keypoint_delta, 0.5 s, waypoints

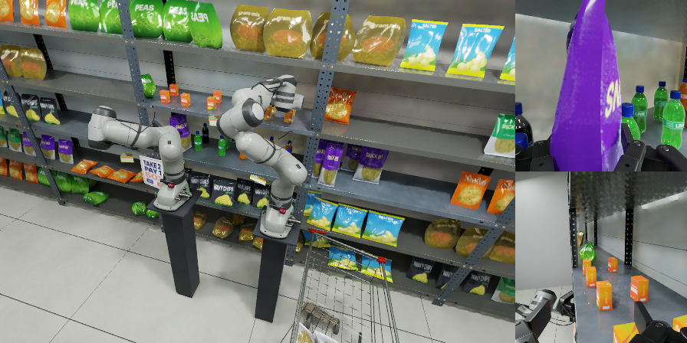R -32 493 1553, -87 5 49, 49 2 87, 88. L -514 865 1761, 80 0 60, 60 0 -80, 62. Camera 1415, 4 56 83, 100 -6 0

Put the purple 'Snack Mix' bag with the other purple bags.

R500500500502500504498500496 L500484497500499501500499501
